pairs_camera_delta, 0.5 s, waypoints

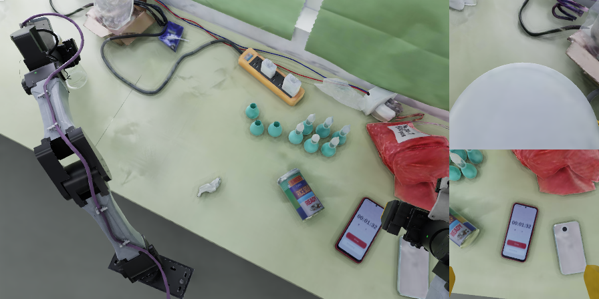R 378 139 753, 14 -11 98, 94 34 -9, 93. L -462 -269 1044, -26 -50 82, 95 -29 13, 74. Camera 1049, 0 -33 -94

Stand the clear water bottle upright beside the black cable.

R: position x=+0 y=+0 z=+0 | L: position x=+1 y=-6 z=+7 rotation rx=+2.4 ry=-0.3 rz=+2.4 grip=-41
